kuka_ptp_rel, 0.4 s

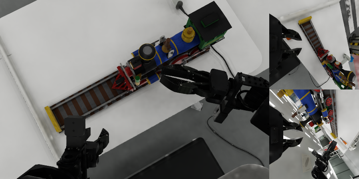R joints -24 -59 95 -91 89 58 -34, 366 -153 232, 67 73 8, -65 54 53, 28. L joints -4 33 -29 -118 45 70 12, 347 93 84, 33 -35 -88, -57 -81 11, 38. Camera 216 34 1101, 18 -11 -98, -52 -86 0

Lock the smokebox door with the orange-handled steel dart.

R: PTP_REL {A1 0.02, A2 0.08, A3 -0.03, A4 0.01, A5 -0.04, A6 -0.01, A7 -0.08}
R: GRIP(29.1)
L: PTP_REL {A1 8.56, A2 -4.04, A3 7.11, A4 -2.64, A5 1.68, A6 1.05, A7 8.96}
L: GRIP(38.7)
